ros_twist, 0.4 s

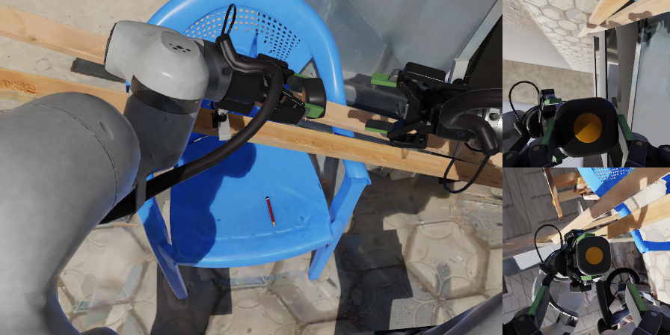R 394 -202 456, 42 88 -22, -28 -11 -95, 91. L 433 -119 424, -2 -92 -40, 98 6 -18, 70. Camera -13 57 1024, 46 -8 -88, -9 -99 5

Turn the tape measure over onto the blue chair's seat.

right_twist: {linear: {x: -0.002, y: 0.000, z: -0.001}, angular: {x: -0.01, y: -0.01, z: 0.00}}
right_gripper: {position: 0.091}
left_twist: {linear: {x: 0.009, y: -0.008, z: 0.025}, angular: {x: -0.11, y: 0.09, z: 0.08}}
left_gripper: {position: 0.030}
